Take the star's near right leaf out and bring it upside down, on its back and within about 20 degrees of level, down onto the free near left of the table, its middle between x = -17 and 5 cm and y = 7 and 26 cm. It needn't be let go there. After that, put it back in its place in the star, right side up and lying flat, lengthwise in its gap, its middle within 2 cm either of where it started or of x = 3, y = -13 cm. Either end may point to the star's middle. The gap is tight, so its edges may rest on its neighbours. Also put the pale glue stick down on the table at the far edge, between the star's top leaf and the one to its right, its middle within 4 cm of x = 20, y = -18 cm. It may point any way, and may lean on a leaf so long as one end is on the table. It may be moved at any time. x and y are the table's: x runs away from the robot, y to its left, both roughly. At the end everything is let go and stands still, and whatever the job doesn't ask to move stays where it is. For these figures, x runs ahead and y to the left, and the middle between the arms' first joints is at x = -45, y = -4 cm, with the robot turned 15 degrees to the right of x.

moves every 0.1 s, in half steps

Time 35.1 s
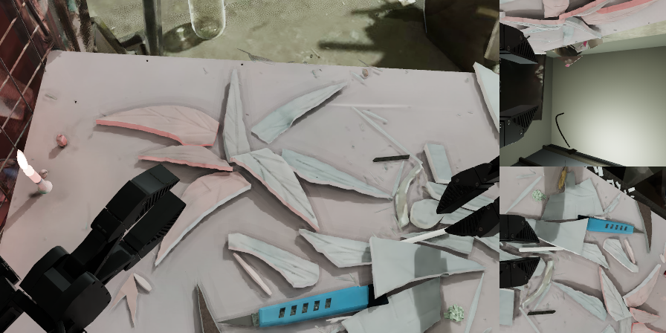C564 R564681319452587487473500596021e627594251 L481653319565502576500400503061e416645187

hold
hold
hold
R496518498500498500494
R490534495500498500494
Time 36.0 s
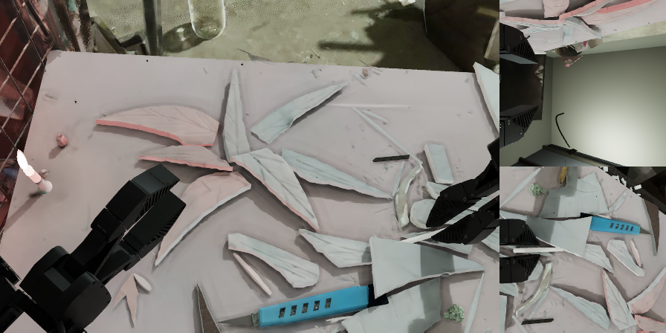C564 R562688318452587487471499596013e626597253 L481653319565502576500400503061e416645187

R490518497
R490518497
R494512498498500500495
R498510496498500500495
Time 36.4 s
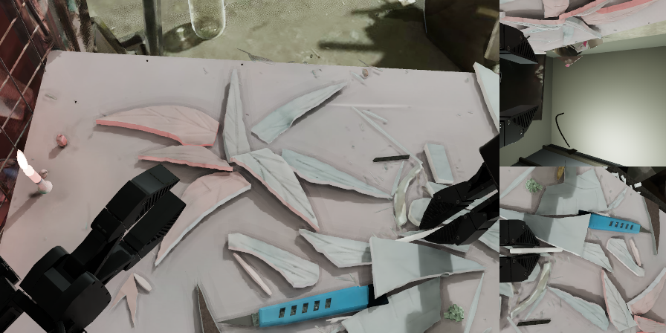C564 R560689318452586487471499596010e625597253 L481653319565502576500400503061e416645187

R500510494498500498494
R502510494500500498495
R502510494500500498495
R502510494
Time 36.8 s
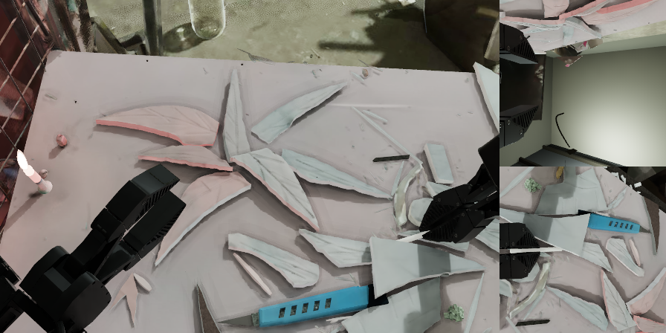C564 R560689318452586487471498596005e625597253 L481653319565502576500400503061e416645187

R504510494
R504510494
R504508496498510498504
R506506498498520498500
R508504498498524498500
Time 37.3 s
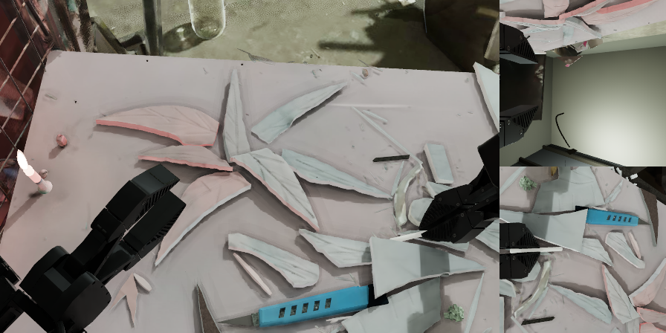C564 R560690318450586491480499598005e627597251 L481653319565502576500400503061e416645187

R510500497498524498500
R508482500498524498500
R506462504500524500500
R499446510502524502500
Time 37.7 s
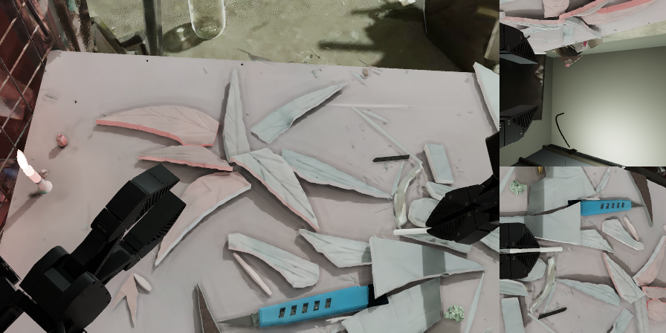C564 R561686318450587499498500600005e630594247 L481653319565502576500400503061e416645187

R499444510502524500500
R498464506502512500500
R498484504e504504494
Re500508496
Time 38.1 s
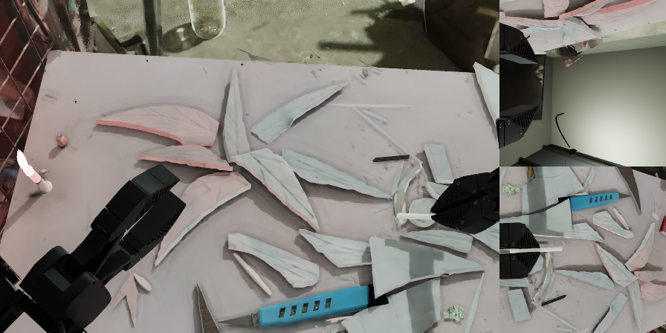C564 R561680320450587504506499600005e632592245 L481653319565502576500400503061e416645187

hold
hold
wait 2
R481498519500514502500
R462496538502528502500
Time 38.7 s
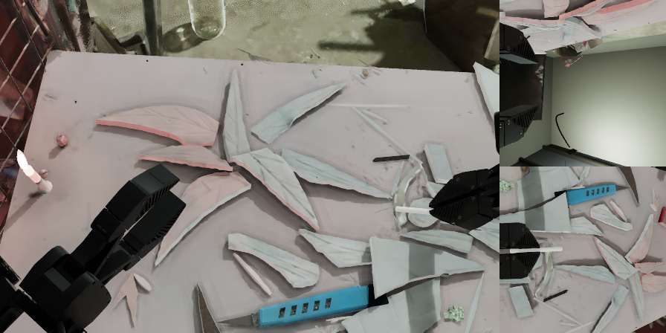C564 R561680321450587506511499599005e632593245 L481653319565502576500400503061e416645187

R445494548502532504500
R441492548502532504500
R462496528502518502500
R462494528502518504500
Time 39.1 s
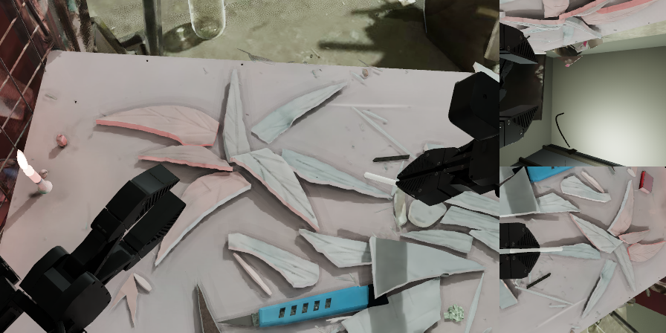C564 R551679331452585520533497594005e627595251 L481653319565502576500400503061e416645187

R457496545502530504500
R462496530500520504500
R462496530500520504500
R459498547502532502500
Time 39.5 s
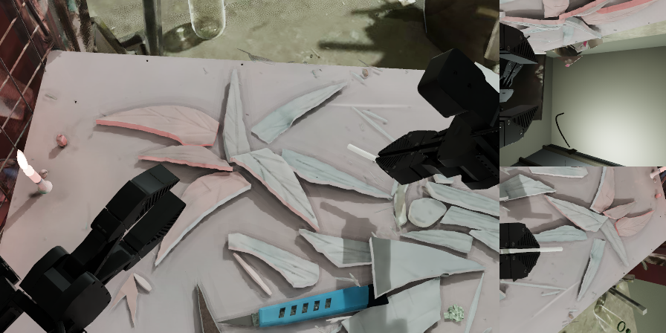C564 R546678338454584528549497587005e623597255 L481653319565502576500400503061e416645187

R460494531502518502500e469528522
R460494531502518504500e467532520
R457498545502532504500
R460498529500520504500
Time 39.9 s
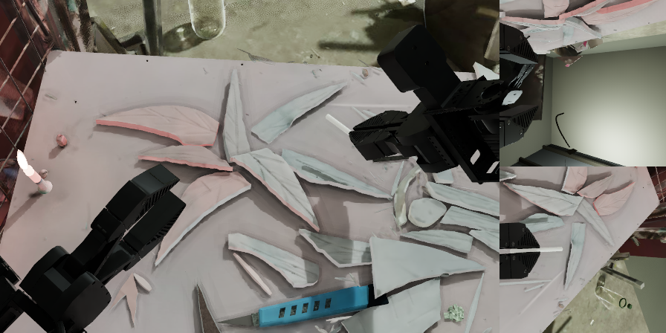C564 R538677346460583539565496576005e616603261 L481653319565502576500400503061e416645187

R460496531500520504500
R459496547502532504500
R458496527500520504500
R462500528500520504500
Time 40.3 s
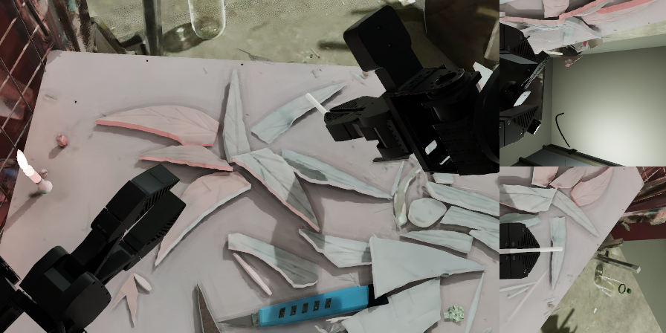C564 R530676354466582547578497563005e606608265 L481653319565502576500400503061e416645187

R459496547502530504500
R458498529500520506500
R458498529500520504500
R459496547502532504500
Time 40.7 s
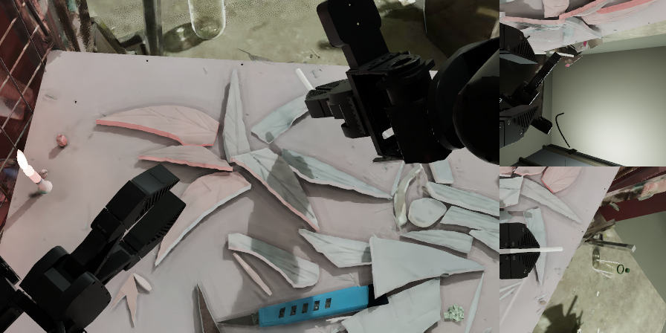C564 R525676361473581553587497550005e598611269 L481653319565502576500400503061e416645187

R458496529500520506500
R462506528500518504500
R461512545502528502500
R458510527500518504500e436514508
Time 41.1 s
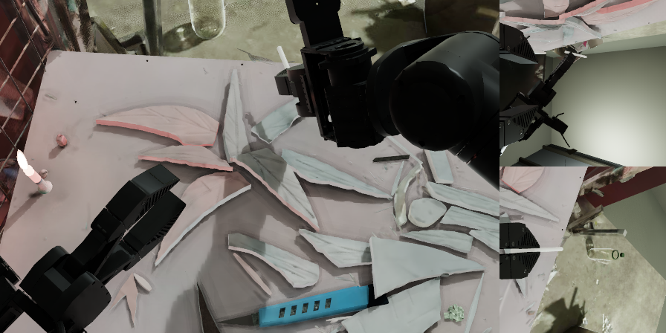C564 R515677369481579558595499532005e583614272 L481653319565502576500400503061e416645187

R473526518500508502500
R485540521
R481540513498502500500
R487532509
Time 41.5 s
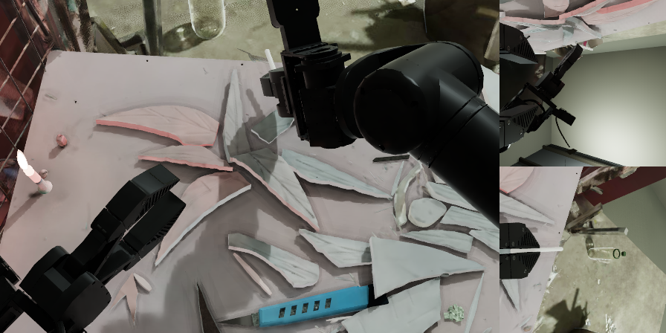C564 R512684373482579559596500529005e576615273 L481653319565502576500400503061e416645187

R491526511
R493522510
R493516508
R494512504
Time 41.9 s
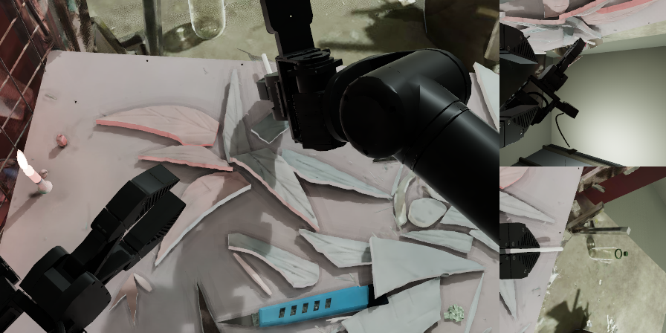C564 R511688374482579559596500529005e572616273 L481653319565502576500400503061e416645187

R496510502
R498510502
R498514500
R496514498
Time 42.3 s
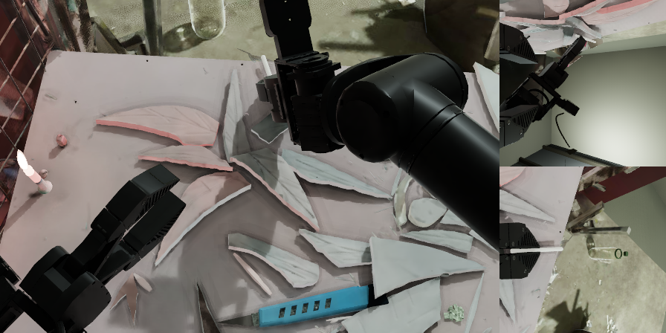C564 R511690375483579559596500529005e571616273 L481653319565502576500400503061e416645187

R498512498e500494504
R498508498500500500514e502492504
R504506498500500498514
R506506500500502498511
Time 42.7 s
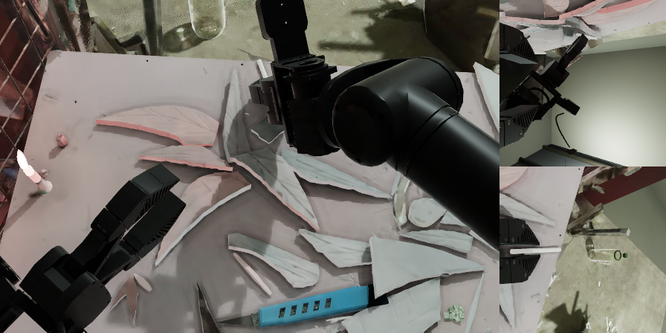C564 R510690375482578559596500529015e571615273 L481653319565502576500400503061e416645187

R508506500500502498505
R506506498
R504506498
R504506498
R504506498
R504506498
R504506498
R504506498
R504506498
R504506498
R504506498
R504506498
R504506498
R504506498
R504506498
R504506498
R504506498
R504506498
R504492494
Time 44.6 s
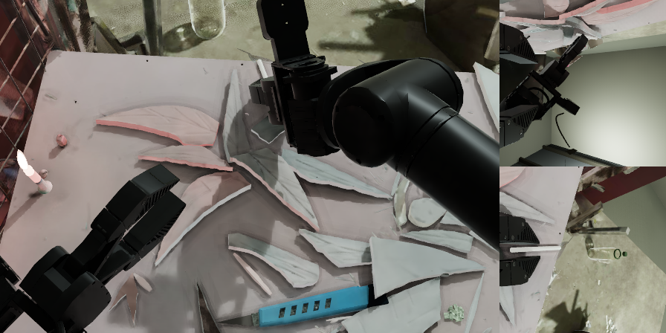C564 R510690374483579559596499528018e572615273 L481653319565502576500400503061e416645187

R505478488
R503460484500498500510
R501448482500498502510
R503438478502500502519
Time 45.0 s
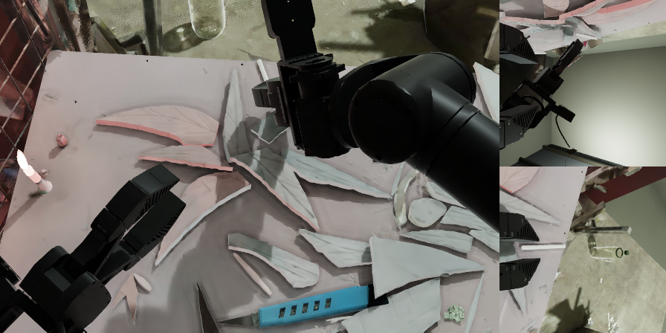C564 R512684370484579559596499528027e577615273 L481653319565502576500400503061e416645187

R504430476502500502514
R501440476500498502516
R501450484502498502510
R498468494502498502506
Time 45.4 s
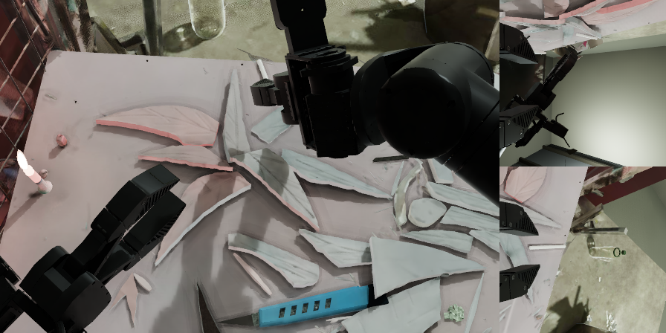C564 R513675365483579558596499529044e583614272 L481653319565502576500400503061e416645187

R496484500
R498492502
R496492504
R496492502
R496490502
R496490502
R496492504
R496492504
R496492504
R496490502
R496490502
R496492502
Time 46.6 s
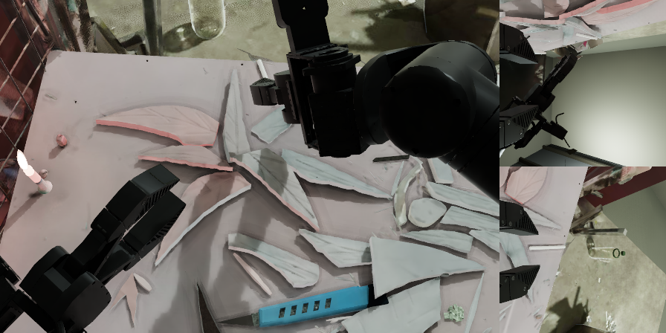C564 R513674365483579558596499529045e584614272 L481653319565502576500400503061e416645187

R498494502
R498494502
R498494502
R496494502
R496494502
R498494502
R498494502
R498494502
R498494502
R498494502
R498496502
hold
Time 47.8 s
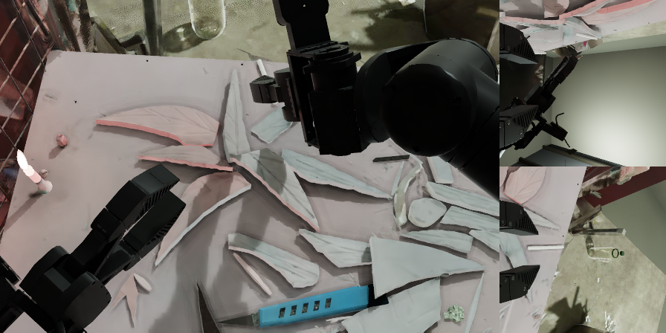C564 R513673366483579559596499529045e584614272 L481653319565502576500400503061e416645187

hold
hold
hold
hold
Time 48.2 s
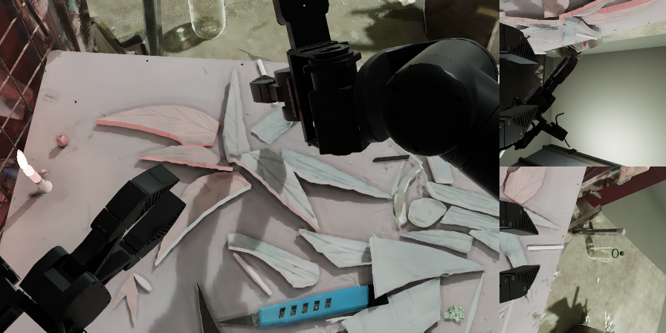C564 R513673366483579559596499529045e584614272 L481653319565502576500400503061e416645187

hold
hold
hold
hold
